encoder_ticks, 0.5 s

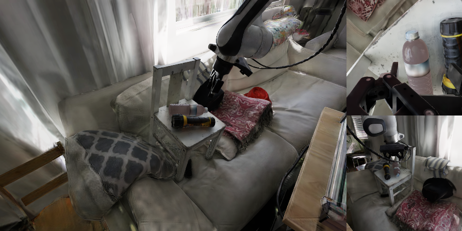R joints -2 25 4 -130 35 166 -69, 583 16 437, 23 18 -96, -60 80 0, 68. Camera 253 614 892, 52 -54 -67, -74 -67 -4
2023,2333,2094,574,2445,3938,1262,68

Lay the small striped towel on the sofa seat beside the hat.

1800,2306,2144,601,2603,3916,1218,79
